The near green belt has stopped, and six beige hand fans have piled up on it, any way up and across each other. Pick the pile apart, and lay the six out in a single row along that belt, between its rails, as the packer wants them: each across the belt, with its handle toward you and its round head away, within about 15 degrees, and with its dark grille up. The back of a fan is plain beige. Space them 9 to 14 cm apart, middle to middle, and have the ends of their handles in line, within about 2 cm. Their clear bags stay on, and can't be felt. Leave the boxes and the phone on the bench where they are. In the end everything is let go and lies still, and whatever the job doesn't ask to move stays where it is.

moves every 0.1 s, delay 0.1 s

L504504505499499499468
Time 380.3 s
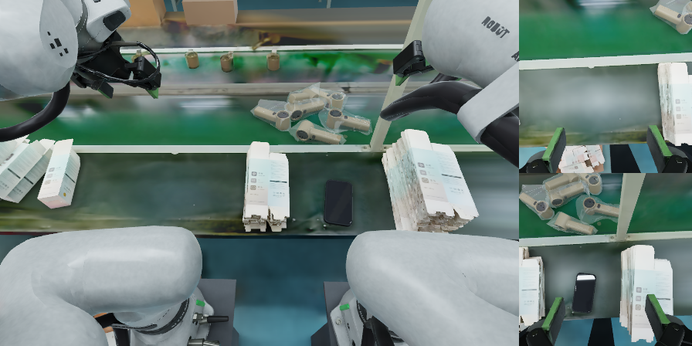C554 R574585360503588548600500495085e552543211 L432591365502590543600500495086e442540218

L508508510498497498468
L517515519496494497470
L525521529495492496480
L529523533495491496490
L531524537494491495500
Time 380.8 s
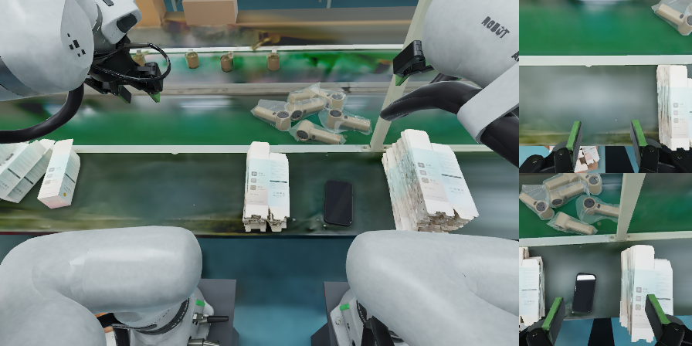C554 R574585360503588548600500495085e552543211 L435596369502592540600498499053e443536223

L532523539493490495500
L532521541493490494500
L525514534495492495500
L526515534495492495500
L527516535495491495500
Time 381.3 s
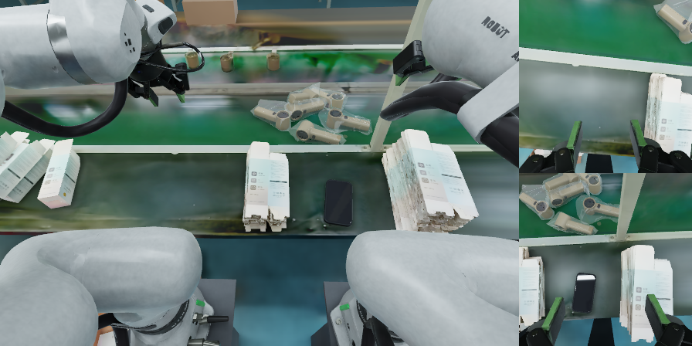C554 R574585360503588548600500495085e552543211 L444605379503594533599494510053e443524240

L531518538494490495500
L526514532496492496500
L527515534495492496500
L528517535495491496500
L532519538495490496500
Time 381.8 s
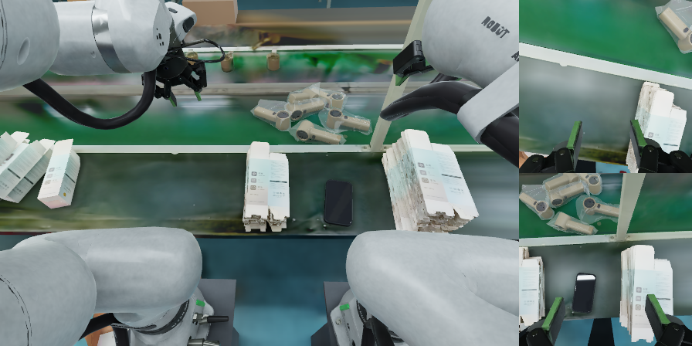C554 R574585360503588548600500495085e552543211 L451612388503596527598491520053e444518256

L526515532496492496500
L526517534496491496500
L526518536495490496500
L529520539495489496500
L524515533496492497500
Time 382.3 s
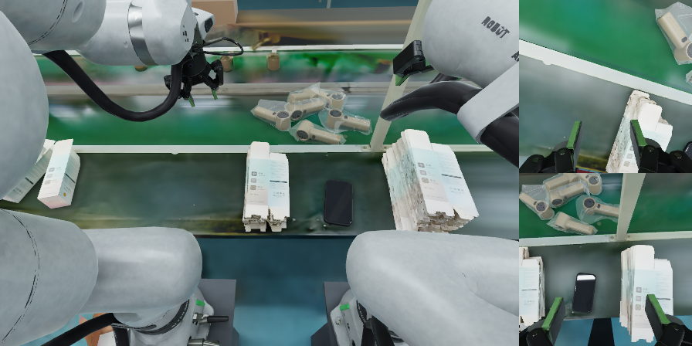C554 R574585360503588548600500495085e552543211 L460620397504598521595490530053e445515272

L524517535496492497500
L523518537495491498500
L526520540495489498500
L520516534496491499500
L521518534495491499500
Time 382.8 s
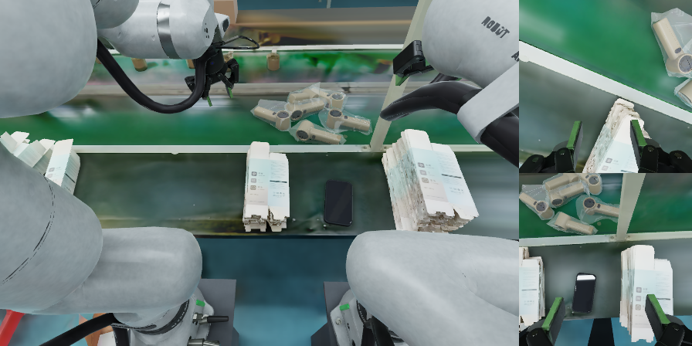C554 R574585360503588548600500495085e552543211 L469627406506599515591489541053e446516289

L521519536495491499500
L524520538494490499500
L520515531495492500500
L522517531494492500500
L524518532493491500500
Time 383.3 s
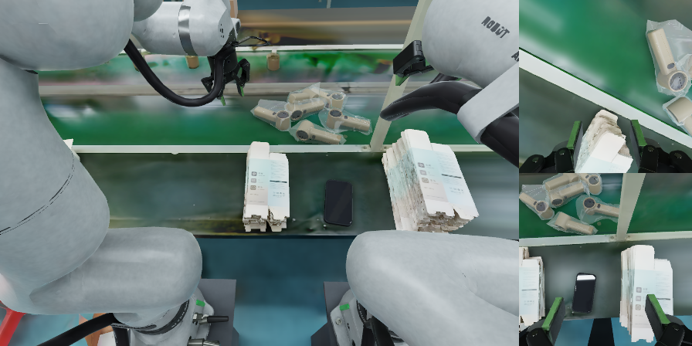C554 R574585360503588548600500495085e552543211 L476635416507599511586489550053e446520305

L528520535492490500500
L523515529494492500500
L523517531494492500500
L524519532493491500500
L526520536492490501500
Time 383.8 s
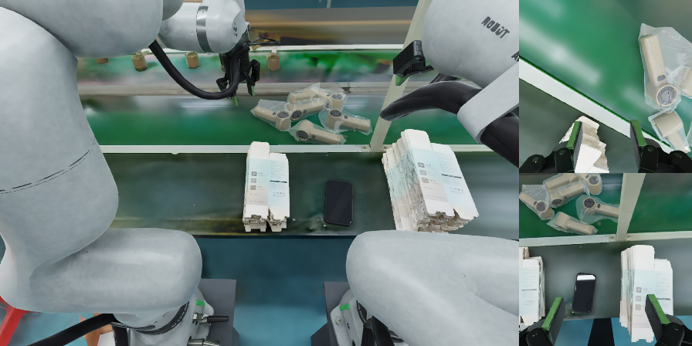C554 R574585360503588548600500495085e552543211 L484642425508600504580491559053e448526319

L521516530494492501500
L521518532494492502500
L521520534494491502500
L523521537493490502500
L519516531494492502500
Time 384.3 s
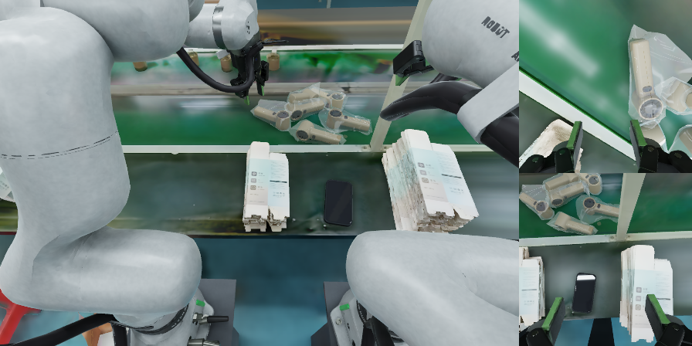C554 R574585360503588548600500495085e552543211 L492650434509600497573495568053e450536332

L518516531495493502500
L516515529495493502500
L515513528496493503500
L514511525496494503500
L512509522497495503500
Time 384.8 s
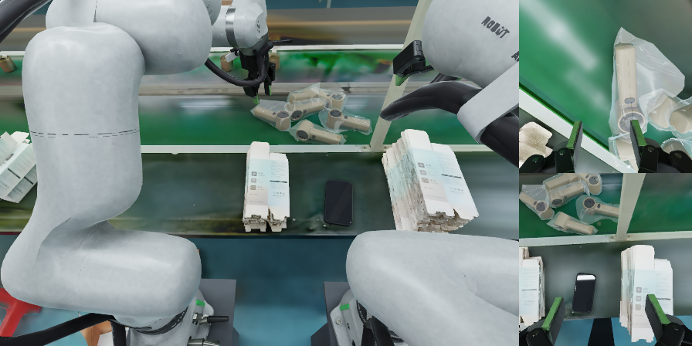C554 R574585360503588548600500495085e552543211 L499656442510599492567499574053e454547342

L510507519497496503500
L507505517498496502500
L505503515498497502500
L505503514498497502500
L505502512498497503500
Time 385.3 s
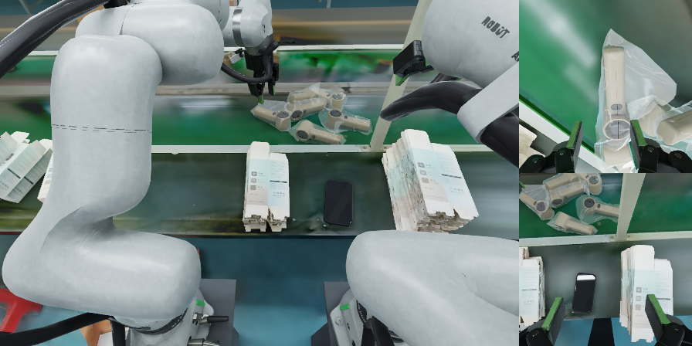C554 R574585360503588548600500495085e552543211 L502660447510599489564502576053e457555346

L506502512498497503500
L505501510499498503500
L503500508499498502500
L501499506
L499497505
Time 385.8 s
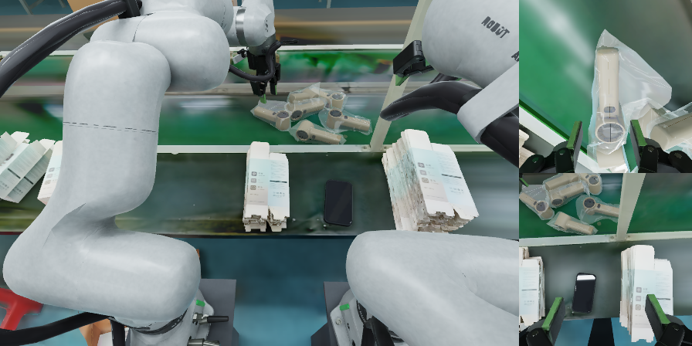C554 R574585360503588548600500495085e552543211 L504661449510599488563503578053e458559349

L499497504
L499496503
L500497503
L500499502
hold
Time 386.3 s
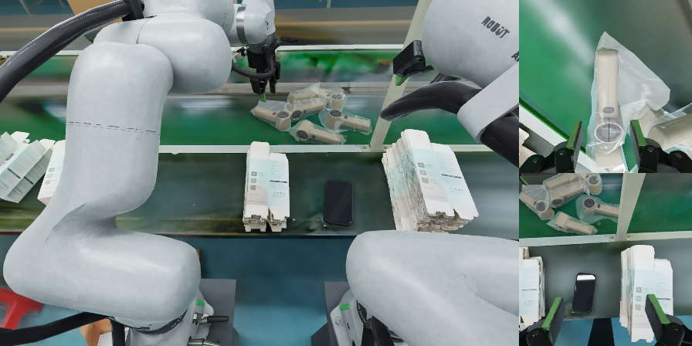C554 R574585360503588548600500495085e552543211 L504661450509599488562504578053e459561349

hold
hold
hold
hold
hold
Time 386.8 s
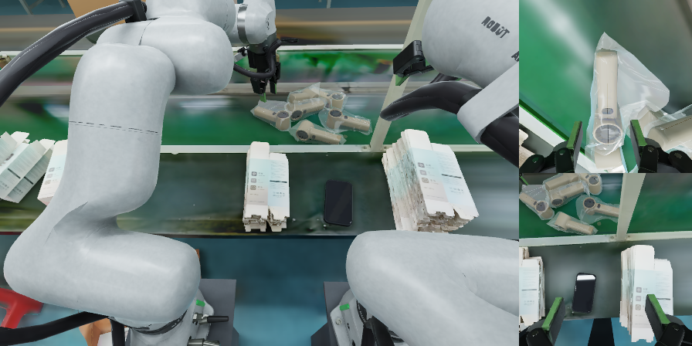C554 R574585360503588548600500495085e552542211 L504661450508599487562505578053e459561349

hold
R498502503499499499468 L500507500
R496504507499497498468 L500516500
R491509515497494496469 L500530501500501499500
R487512524495490494479 L501541502
R485515532494487492489 L503547504
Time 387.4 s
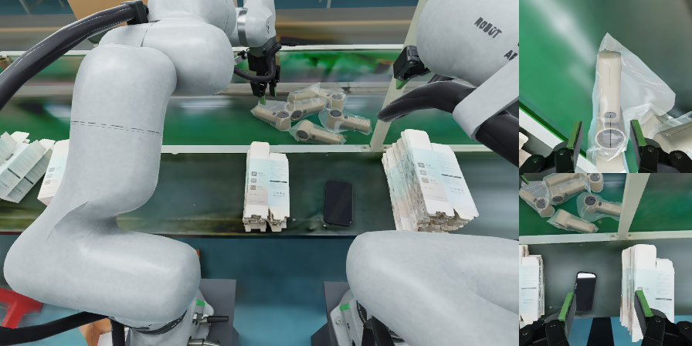C554 R573587361503589546600499497060e553541213 L503665449507599486562506578053e459563350

R486516538493485491500 L505549505502501498500
R487517541493484490500 L506541505503502498500
R489517543492484490500 L506533505503502498500
R490518543492484491500 L505521506503502498500
R491519543492484491500 L504513506503502498500
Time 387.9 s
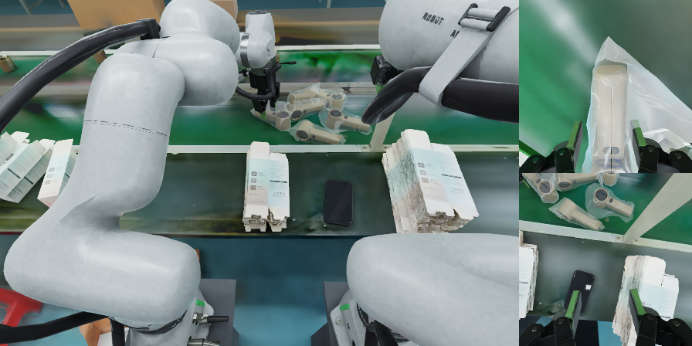C554 R567594371504592538599490514053e557530226 L504681448508598485561507579053e460570353

R492519544493483491500 L503506507503502499500
R493520544493483492500 L502502507503502499500
R494521543493483492500 L502501507503502499460
R495522543493483492500 L502501506503502499460
R497523544493483493500 L502502505503502499460
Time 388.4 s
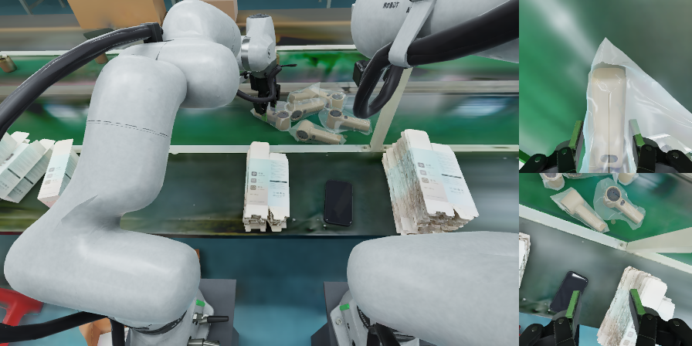C554 R563603383506595530593484533053e559520246 L505682448508599485561507579045e460572353

R497523544493483493500 L502502504502502499461
R499524544493483494500 L501502502502502499470
R501525544493483494500 L500503501501501499474
R503526544493482494500 L500497500501500499474
R504527544493482494500 L500491499500500499474
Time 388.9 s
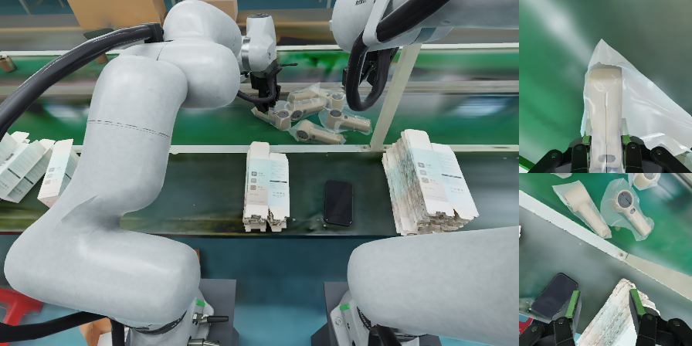C554 R561613394508598521584482552053e558515266 L505682450509599487563504577027e461572353

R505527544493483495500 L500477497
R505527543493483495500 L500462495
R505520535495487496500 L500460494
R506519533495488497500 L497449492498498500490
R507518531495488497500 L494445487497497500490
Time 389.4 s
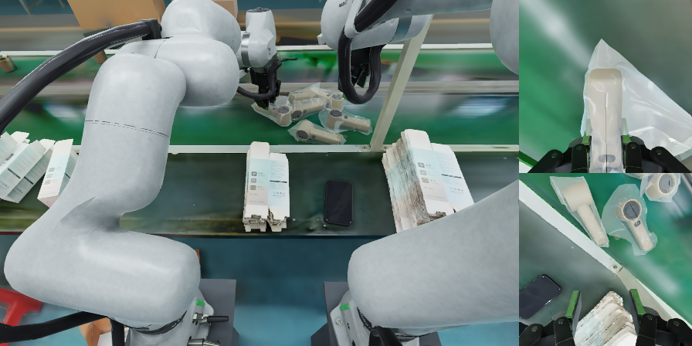C554 R562624405510599513572484567053e557516286 L505677452509599490563502577027e460569352

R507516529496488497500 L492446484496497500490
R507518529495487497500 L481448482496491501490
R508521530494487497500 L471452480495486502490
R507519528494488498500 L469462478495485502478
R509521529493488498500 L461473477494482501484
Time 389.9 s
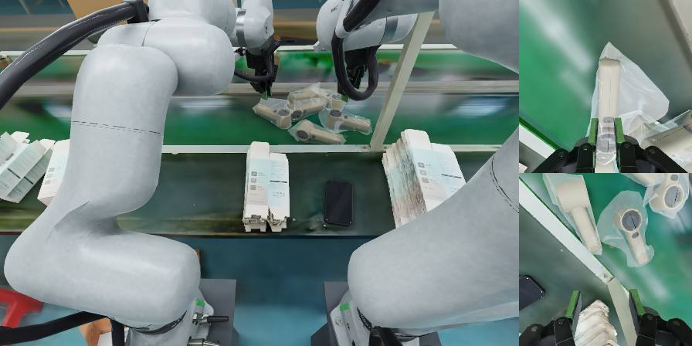C554 R563632414511599509562486577053e556519298 L501662454508599493559501581013e459562349

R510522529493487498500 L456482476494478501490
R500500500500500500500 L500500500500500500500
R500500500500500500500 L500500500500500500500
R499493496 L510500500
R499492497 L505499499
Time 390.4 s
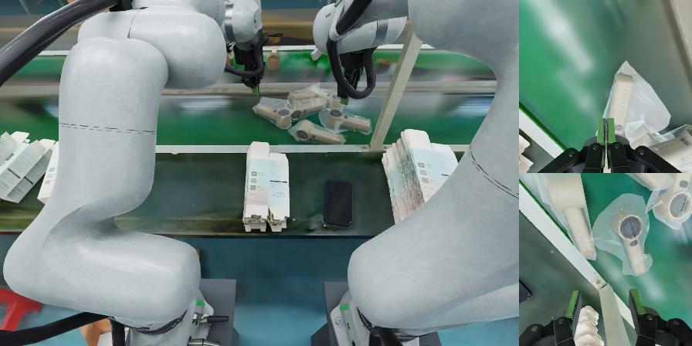C554 R565639418512599504556489582053e556523307 L493659454507600493551502586000e457557348

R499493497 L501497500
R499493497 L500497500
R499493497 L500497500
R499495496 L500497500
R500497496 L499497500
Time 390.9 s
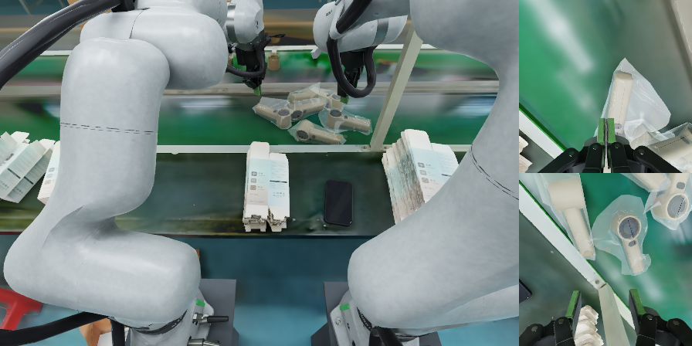C554 R564637419512599505556489582053e556522307 L494659454507600493552502586000e457557348

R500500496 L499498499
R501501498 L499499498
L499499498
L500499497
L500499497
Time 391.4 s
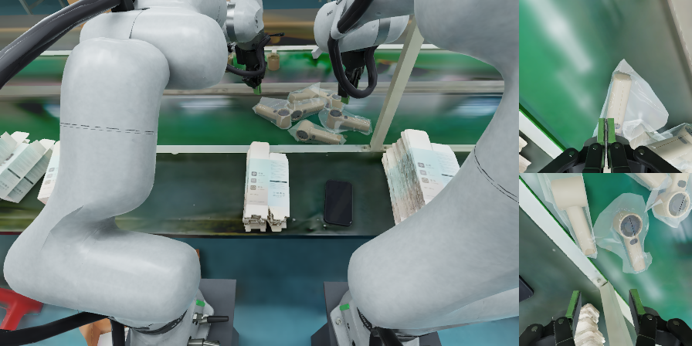C554 R565637417512599505556489582053e556522305 L494658454507600494551502586000e457557348

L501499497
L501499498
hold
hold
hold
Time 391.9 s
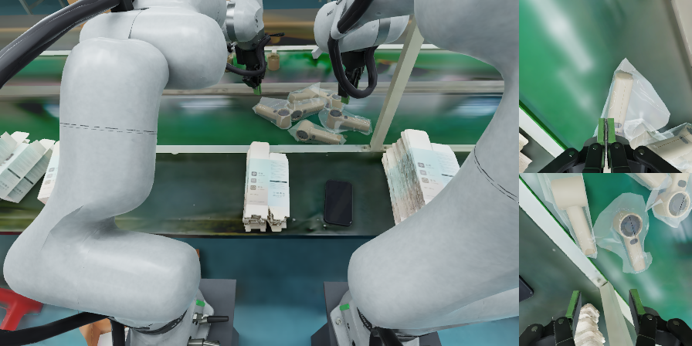C554 R565637417512599505556489582053e556522305 L494658454507599493551503586000e457557348

hold
hold
L505501500499502500540
L510502500499504499540
L516503501498507499540
L519504502498509499540
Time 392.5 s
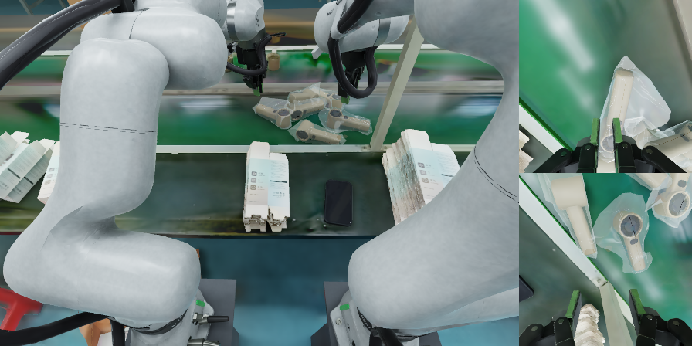C554 R565637417512599505556489582053e556522305 L495658453507599492552503586017e457558348

L519504504498510499531
L518504505499510499522
L516504505499510499513
L512504504500508499500
L511503504500508499500
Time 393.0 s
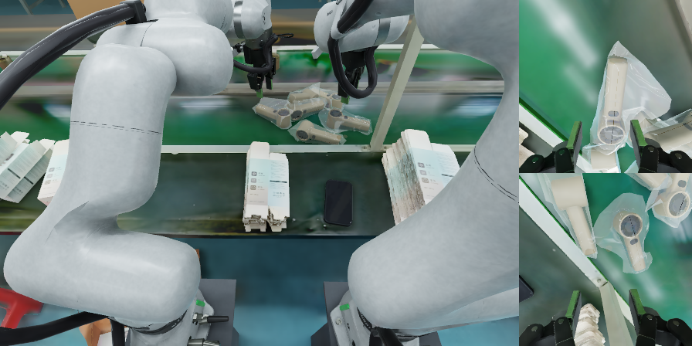C554 R564637417512599505557489582053e556522305 L501659453508599488558505581053e459563350

L511503503500508499500
L512503503500508499500
L512503503500507499500
L509502502500506500500
L507502502500505500500
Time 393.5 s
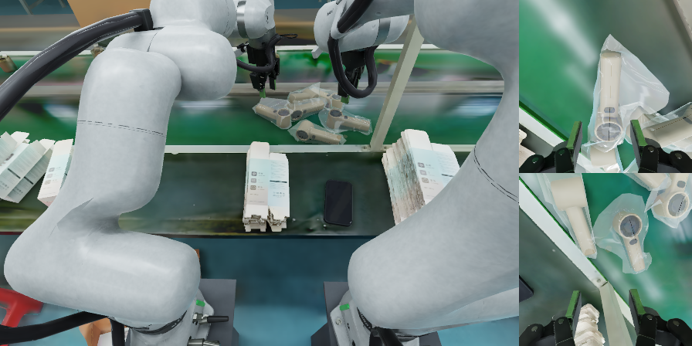C554 R564637417512599506557488582053e556522305 L504659454509599487562505578053e460566351

L505502502501504500500
L504501502501504500500
L504501501501504500500
L504501501501504500500
L503501501501503500500
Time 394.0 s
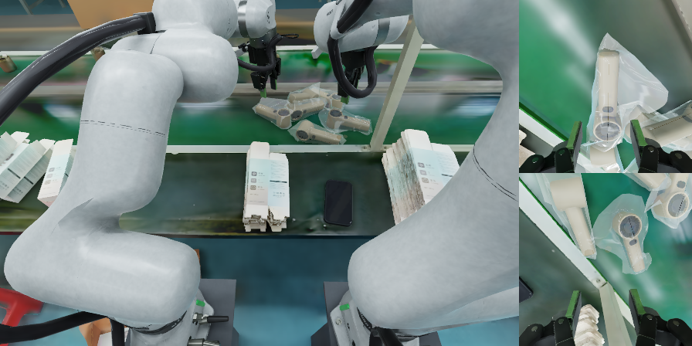C554 R564637418512599506557489582053e556522306 L505659454509599486563505577053e460567352

L502501501
hold
L498501501
L498501501
hold
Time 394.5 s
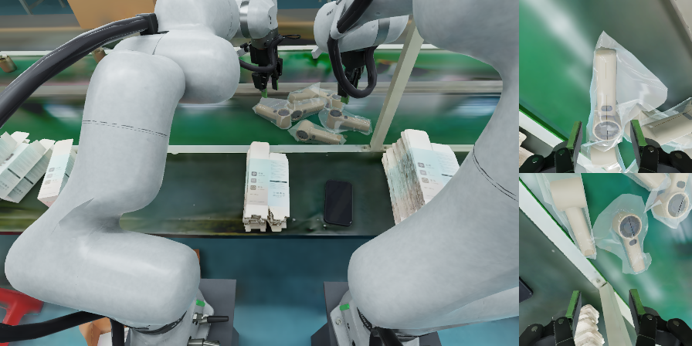C554 R564637418512599506557489582053e556522306 L505660454508599487565505576053e461568352

hold
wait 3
L502509500
L502518500
L503533500501501499500
L504544499
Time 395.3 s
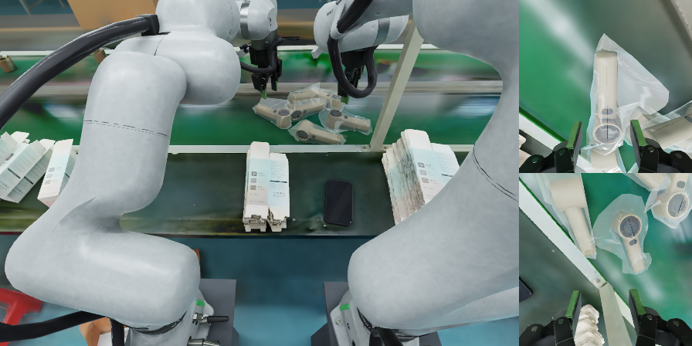C554 R564637418512599506557489582053e556522306 L505662454508599487565505576053e461569352

L503537498
L503538497
L503536497
L503532497
L503529496
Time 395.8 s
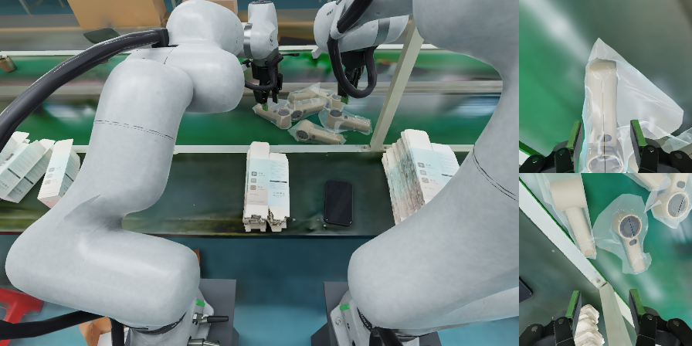C554 R564637418512599506557489582053e556522306 L506676454508599487566505575053e462575354

L503520497
L502513497
L501506498
L501501499
L501500499500500499460
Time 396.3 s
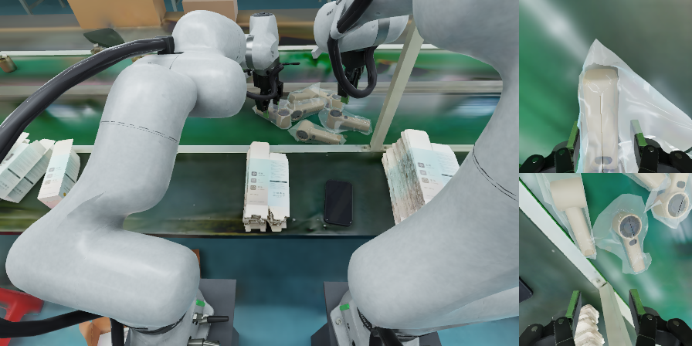C554 R564637418512599506557489582053e556522306 L507683453508599487566505575053e463578354

L501500499500500499460
L500500499500500499460
L500500499500500499461
L500500498500500499469
L500500498500500500473
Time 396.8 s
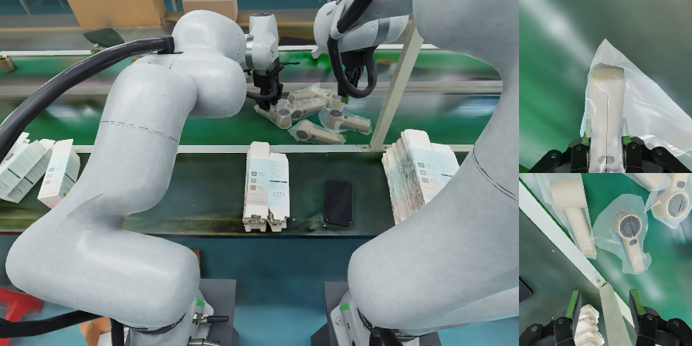C554 R564637418512599506557489582053e556522306 L507683453508599487566504575027e463578354

L499500498500500500473
L499500498500500500473
L499500497
L499500497
L499500498
L499500498
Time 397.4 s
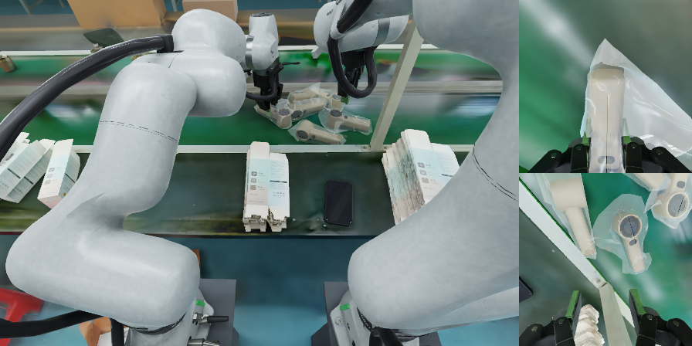C554 R564637418512599506557489582053e556522306 L507683453509599488566503575027e463577354

L499495498
L499489498
L499473497
L499457497
L496439497499498500490
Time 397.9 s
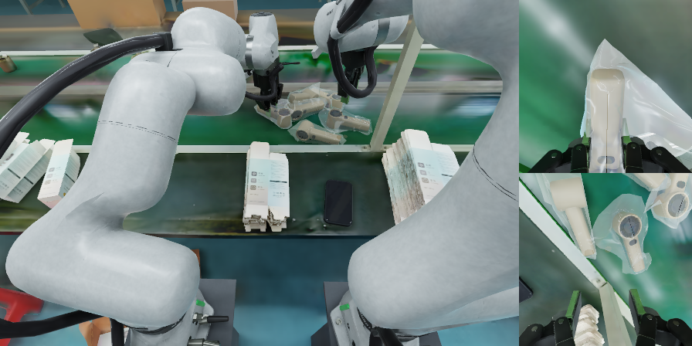C554 R564637418512599506557489582053e556522306 L507681453509599488566503575027e463575354

L493427496498497501490
L478430494498491502490
L466437493498485503490
L455457491498480504490
L449473488497477504490
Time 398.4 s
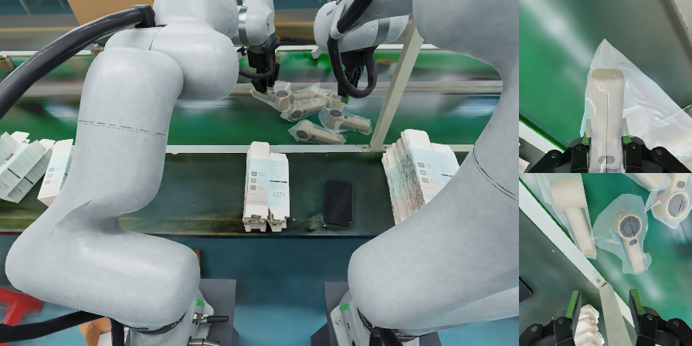C554 R564637418512599506557489582053e556522306 L502661454509599490560502580027e460564350

L459484488497480503490
L461491490499479503490
L462493494500478503490
L470493496501481503490
L467492497501480503490
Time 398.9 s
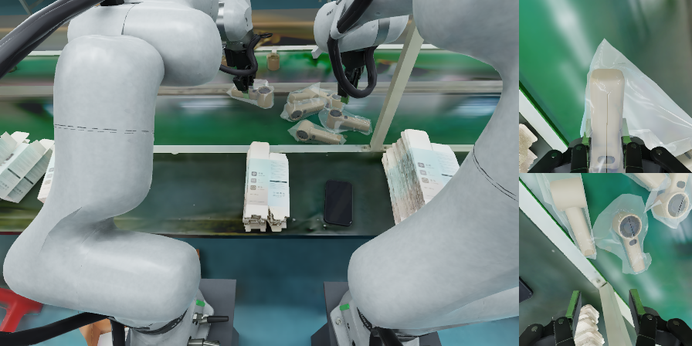C554 R564637418512599506557489582053e556522306 L485658451508599489539507592027e455554346

L464492498502479503490
L470491499502481502490
L467491499502480502490
L464491499501479502490
L470491500501481502490
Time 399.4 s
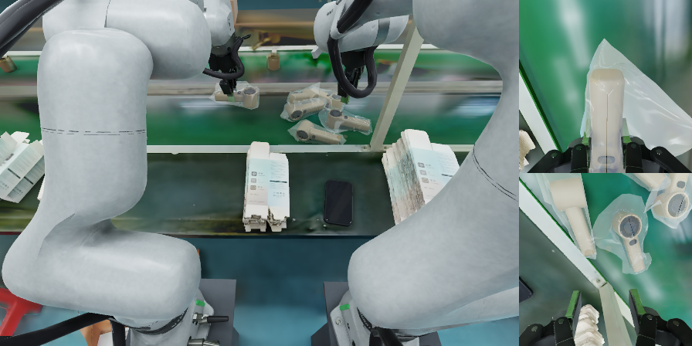C554 R564637418512599506557489582053e556522306 L470660449507599491517508598027e451550344

L468492501502480502490
L466492501502479502490
L472492502502482502490
L469491502502481502490
L466491502502479502490
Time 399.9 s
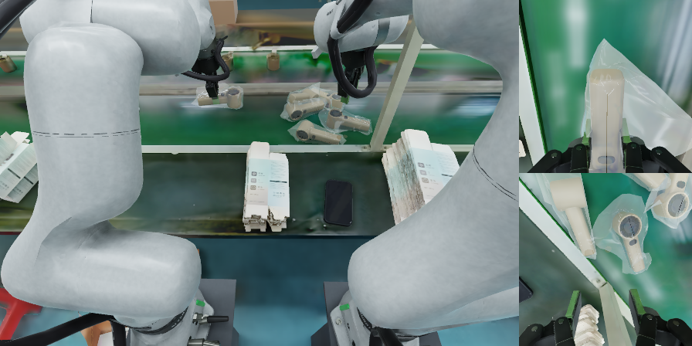C554 R564637418512599506557489582053e556522306 L455661448506600493494508599027e448547342

L472491503502481501490
L469492503502480501490
L466492504503479502490
L472492505502482502490
L470492504502481502490
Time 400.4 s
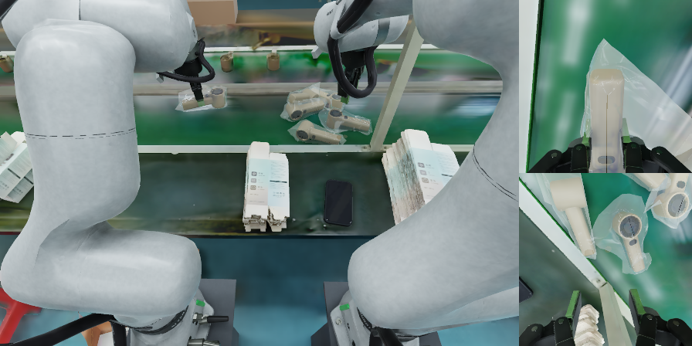C554 R564637418512599506556489582053e556522306 L441661446505600495470507595027e445545341

L467492504502480501490
L473491506503482501490
L469491506503481501490
L467492506503479501490
L473491506502482501490
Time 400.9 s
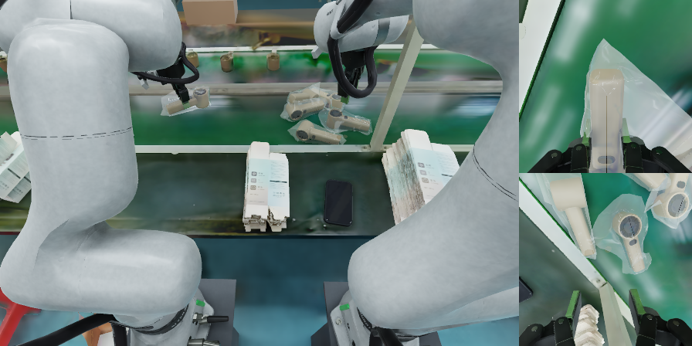C554 R564637418512599506556489582053e556522306 L426662445505600497449505586027e442544340

L470492506502481501490
L467492507502480501490
L473492508503482501490
L469493508503481501490
L466495509503480501490
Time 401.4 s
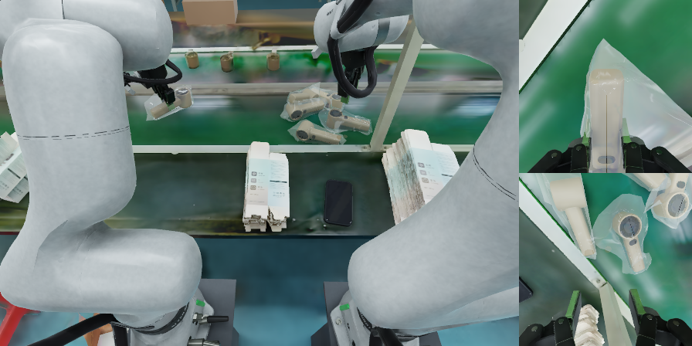C554 R564637418512599506556489582053e556522306 L412662443504600499430504572027e439544340

L472495509502483501490
L468496510502482501490
L466497511502480502490
L471498513502482502490
L467499514502481502490
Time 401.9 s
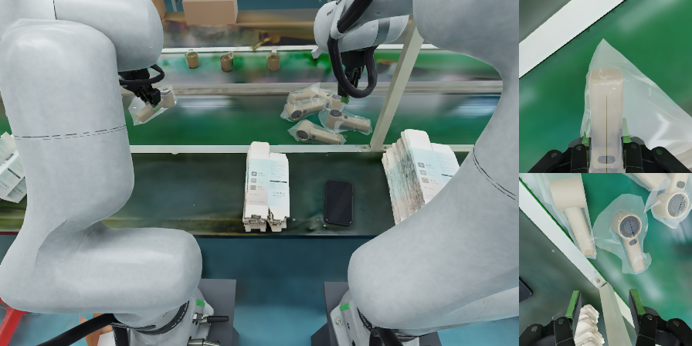C554 R564637418512599506556488582053e556522306 L398662441504600501416503554027e435544340

L464500515503480501490
L469499517502483501490
L465499518502482501490
L465499519502482501490
L468499521502483501490
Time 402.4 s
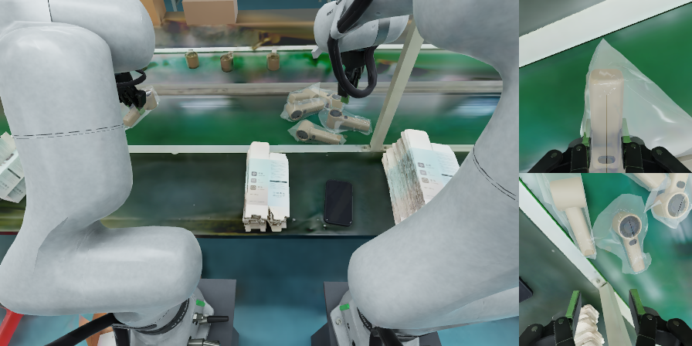C554 R564637418512599506556488582053e556522306 L385663439503600503405502533027e432545341

L471499521502485501490
L475499521502487502490
L479498521502489502490
L483498522502491501490
L486497522501492501490
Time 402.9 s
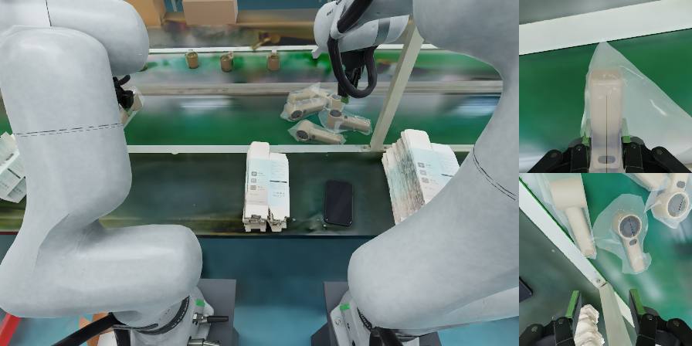C554 R564637418512599506556489582053e556522306 L374664438503600505401502515027e429548342

L489497522501494501490
L491497522501495501490
L492497521501495501490
L492497520501495501490
L492497520500495501490
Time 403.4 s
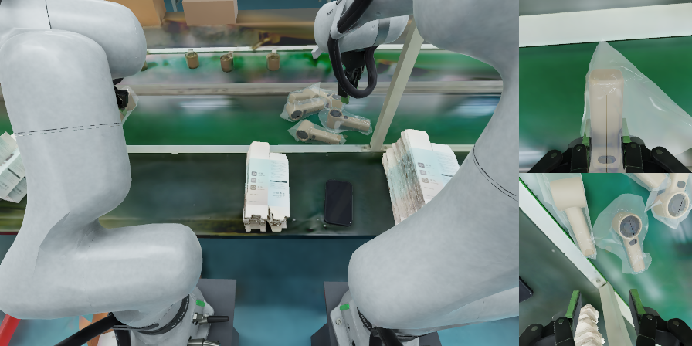C554 R564637418512599506556489582053e556522306 L369664438502600507400502507027e427549343

L495497520500497501490
L498497521
L500497520
L501497520
L502496519
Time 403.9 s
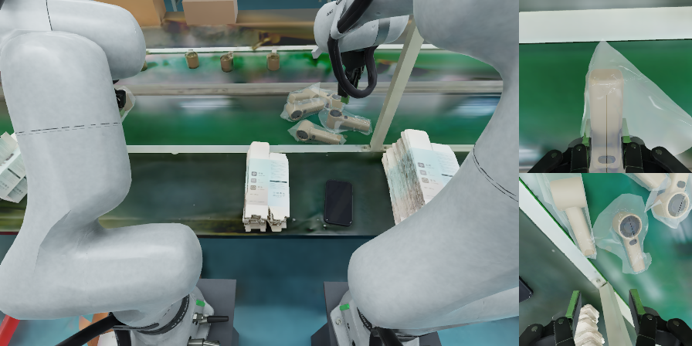C554 R564637418512599506556489582053e556522306 L367665438502600507400501504027e426550343

L502496519
L502495518
L501492518
L500489517
L500488513
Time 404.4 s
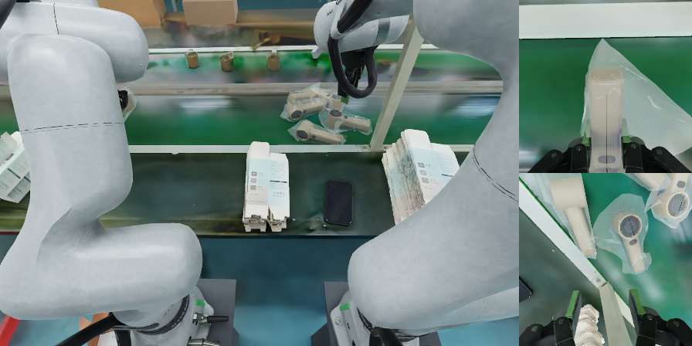C554 R564637418512599506556489582053e556522306 L367666440502600505400502503027e426553345

L499490508
L499494502
L499498498
L499500496
L499501496
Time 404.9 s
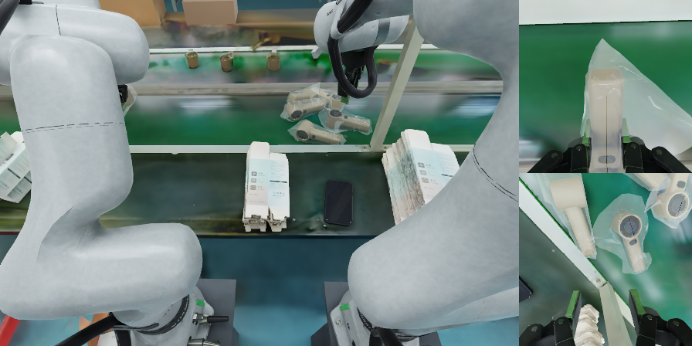C554 R564637418512599506556489582053e556522306 L367663444501600507400501504027e426553345

L500501497
L501501497
L502501498
L502501498
L502500498
L501500498
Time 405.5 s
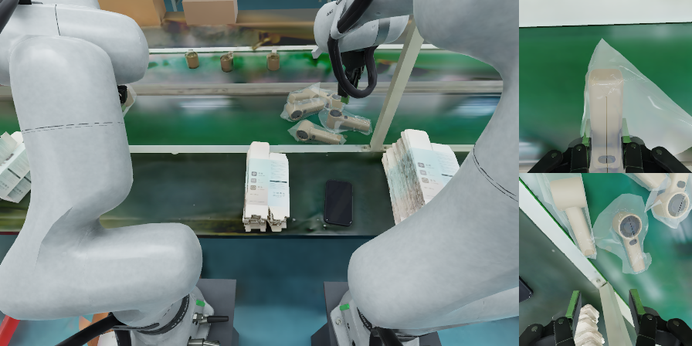C554 R564637418512599506556489582053e556522306 L367664443501600506400501504027e426553345

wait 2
L501498500
L501498500
L501498500
R501503503499499500500 L500504500
R502506506498497500500 L500510500
R506515514496494499500 L500520502501499501490
R510524522494491499500 L499528504
